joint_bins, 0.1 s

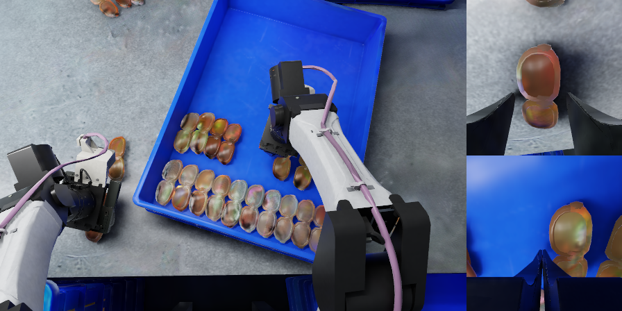R joints 6 118 86 -44 4 24, 411 -104 32, 26 -4 -97, -32 -95 -4, 0. L joints 27 96 54 -36 10 38, 265 275 17, 26 -7 -96, -22 -98 1, 57. Camera 163 17 706, 33 -4 -94, -1 -100 4

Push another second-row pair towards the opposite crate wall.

125 126 126 129 127 125 0 128 128 128 128 128 128 163
